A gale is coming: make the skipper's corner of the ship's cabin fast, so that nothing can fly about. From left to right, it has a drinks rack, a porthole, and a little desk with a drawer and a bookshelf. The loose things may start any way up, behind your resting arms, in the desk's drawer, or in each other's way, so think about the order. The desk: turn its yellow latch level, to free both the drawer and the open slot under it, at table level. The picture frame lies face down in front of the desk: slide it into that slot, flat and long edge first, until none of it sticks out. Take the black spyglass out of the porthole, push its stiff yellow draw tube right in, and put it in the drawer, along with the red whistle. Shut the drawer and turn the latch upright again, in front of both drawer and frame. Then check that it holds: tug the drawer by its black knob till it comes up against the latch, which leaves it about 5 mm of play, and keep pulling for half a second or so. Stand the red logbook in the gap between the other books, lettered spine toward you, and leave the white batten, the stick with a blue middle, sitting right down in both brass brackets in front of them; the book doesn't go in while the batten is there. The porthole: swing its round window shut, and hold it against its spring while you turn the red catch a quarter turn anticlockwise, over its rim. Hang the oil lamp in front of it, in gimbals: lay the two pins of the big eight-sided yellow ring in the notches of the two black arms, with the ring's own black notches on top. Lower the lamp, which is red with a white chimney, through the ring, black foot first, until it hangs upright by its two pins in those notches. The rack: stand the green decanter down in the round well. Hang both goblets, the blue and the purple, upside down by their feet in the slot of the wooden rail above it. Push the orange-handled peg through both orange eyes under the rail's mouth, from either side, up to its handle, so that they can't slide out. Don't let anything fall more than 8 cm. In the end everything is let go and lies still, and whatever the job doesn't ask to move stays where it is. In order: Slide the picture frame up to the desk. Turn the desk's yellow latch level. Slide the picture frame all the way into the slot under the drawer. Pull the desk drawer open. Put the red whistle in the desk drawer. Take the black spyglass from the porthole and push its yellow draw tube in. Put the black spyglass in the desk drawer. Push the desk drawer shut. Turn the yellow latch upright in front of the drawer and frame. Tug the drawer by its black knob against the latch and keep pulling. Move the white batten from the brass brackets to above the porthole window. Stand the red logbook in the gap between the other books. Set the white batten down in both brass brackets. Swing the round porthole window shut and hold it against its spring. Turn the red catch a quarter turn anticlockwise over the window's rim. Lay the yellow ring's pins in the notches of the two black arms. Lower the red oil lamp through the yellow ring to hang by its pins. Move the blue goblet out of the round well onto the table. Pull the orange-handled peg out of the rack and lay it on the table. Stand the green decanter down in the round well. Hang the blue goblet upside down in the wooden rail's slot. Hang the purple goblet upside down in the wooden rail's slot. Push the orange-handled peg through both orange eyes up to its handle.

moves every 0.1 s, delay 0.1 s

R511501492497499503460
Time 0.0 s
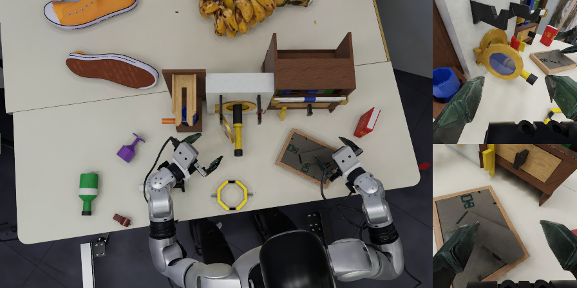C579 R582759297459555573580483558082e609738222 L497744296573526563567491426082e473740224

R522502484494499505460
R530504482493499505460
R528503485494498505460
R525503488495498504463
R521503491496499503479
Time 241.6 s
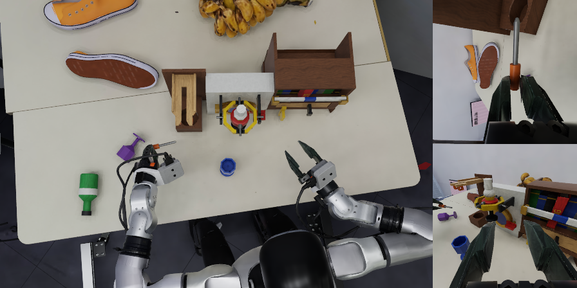C579 R549724290441508581581502559038e618706240 L461743292502561579518578440013e459712212

L508523479476493495490
L508523478476493495490
L509523477476493495490
L509523475476493495490
L510523474476493495490
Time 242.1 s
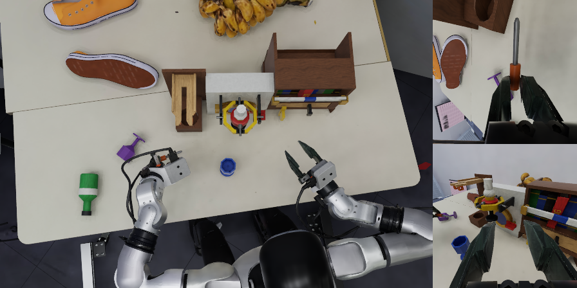C579 R549724290441508581581502559038e618706240 L465749286502583555530552420013e459712217

L510522473476493496490
L510521472476493496490
L508521472478493496490
L505519474480493497490
L503516479484494498490
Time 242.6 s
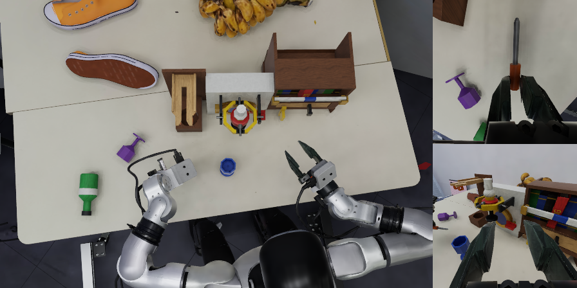C579 R549724290441508581581502559038e618706240 L470757277506596526542521412013e460713222

L501514485488496499490
L500514488491497499490
L500512490493498500490
L500510492495498500490
L500510492495498500490
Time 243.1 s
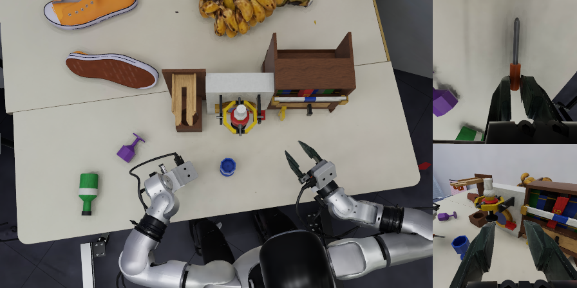C579 R549724290441508581581502559038e618706240 L471761272508599512547507412013e460714224

L500510493495498500490
L500510492495498500490
L500509493495499500490
L500507495496500500490
L500506496
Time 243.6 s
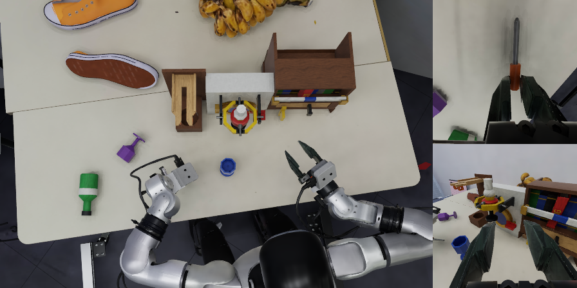C579 R549724290441508581581502559038e618706240 L471764270509599507550502413013e460715224

L499503499
L499502499
L499503499
L500503499
L499502499
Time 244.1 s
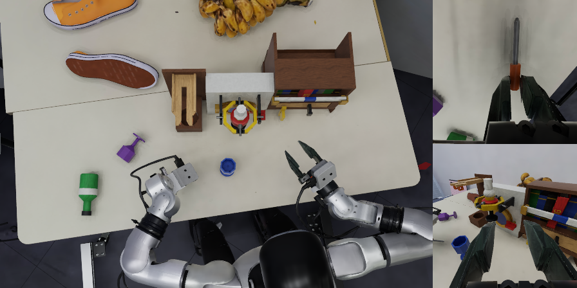C579 R549724290441508581581502559038e618706240 L471765270509599506550500413013e460715225

hold
hold
hold
hold
L500504500500500501490
L500507500
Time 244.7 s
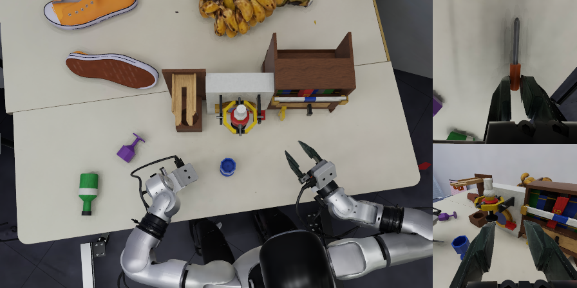C579 R549724290441508581581502559038e618706240 L471765270509599505549500413013e460716225

L499509499501501502490
L498506499
L500506500
L501506501
L500508501
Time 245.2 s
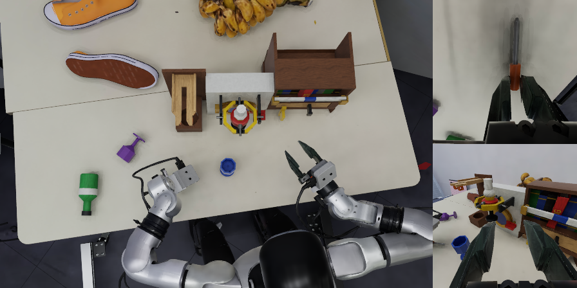C579 R549724290441508581581502559038e618706240 L471768269508600505549501413013e461717224

L499505501
L499503500
hold
L500501500500500500514
L500500500500500500513
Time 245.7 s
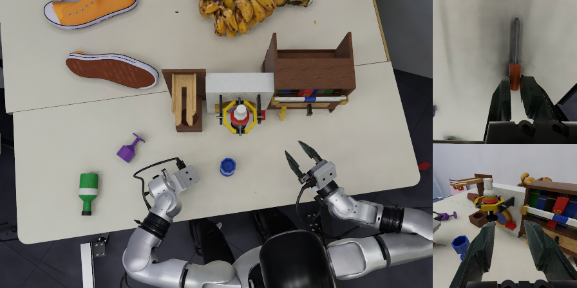C579 R549724290441508581581502559038e618706240 L471770269507600505548501413013e461718225

L500500500500500500510
hold
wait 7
L499490499
L499481498
L500473499
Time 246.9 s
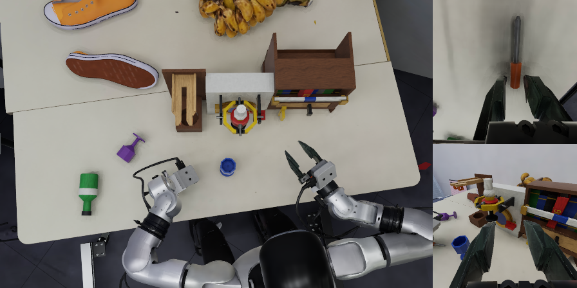C579 R549724290441508581581502559038e618706240 L470768269506600506548502413024e461717224

L502471499
L494478496502493499526
L487486493505486500526
L479496494508481499515
L475500498510480499500
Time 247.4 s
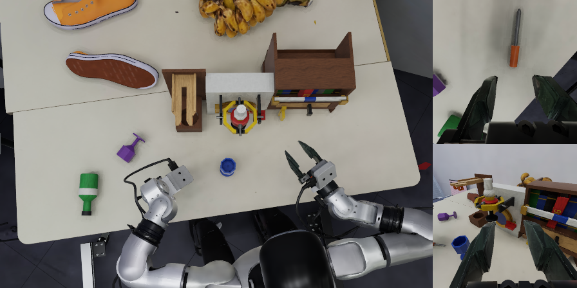C579 R549724290441508581581502559038e618706240 L466760266505600508557504418049e459712220

L470500501512480498500
L465498502513480498500
L461496501514480498500
L460495501515481498500
L472493503512487499500
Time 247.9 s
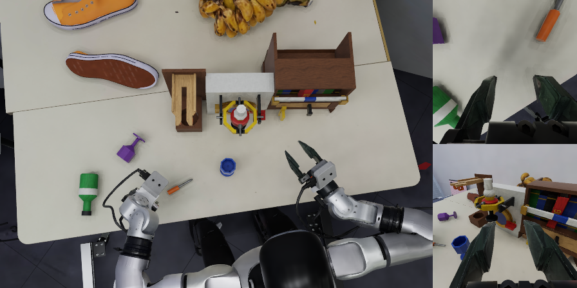C579 R549724290441508581581502559038e618706240 L452763262502597523579513440050e459711211

L471491502512488500500
L467491498511487500500
L468493495509487500500
L468490496511488500500
L466491492511487500500
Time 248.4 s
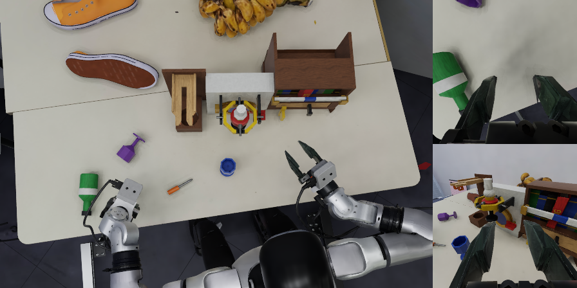C579 R549724290441508581581502559038e618706240 L438761258496593535589520459050e459711204

L466492490510487500500
L465489490510487501500
L466490486509488501500
L468491484508488500500
L475492488506491500500
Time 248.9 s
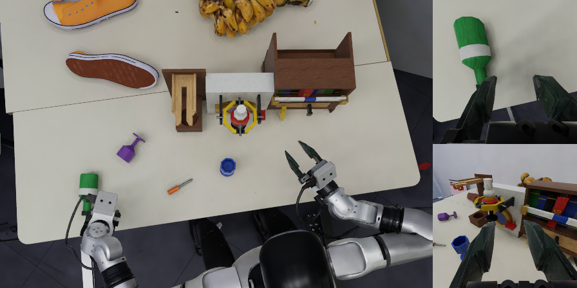C579 R549724290441508581581502559038e618706240 L425759252488588546595524479050e460713199

L479495490504493501500
L482498490503494501500
L484499491503495500500
L487499493503496500500
L489499494502496500500
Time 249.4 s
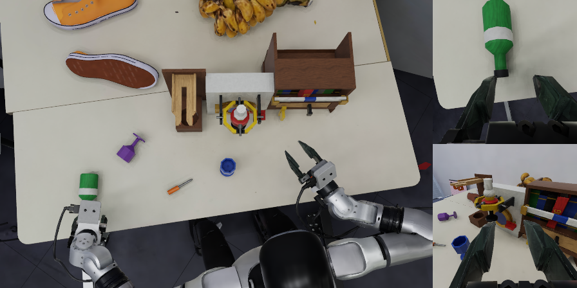C579 R549724290441508581581502559038e618706240 L416758248482585550596526490050e461714199

L491500494501497500500
L491500494501497500500
L492501493
L493502494500497500500
L496502495
